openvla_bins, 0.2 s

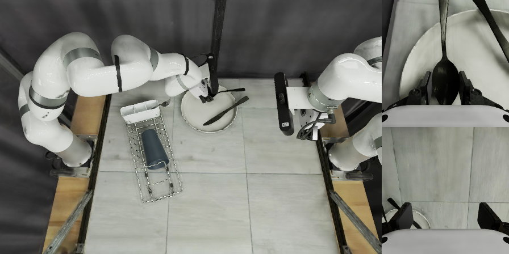R 340 -11 770, 4 37 93, -2 93 -37, 89. L 84 -147 1122, 53 31 79, 8 91 -41, 40. Camera 984, 0 -41 -91

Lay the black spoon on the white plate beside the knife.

128 128 128 128 128 128 255 128 128 128 128 128 128 149
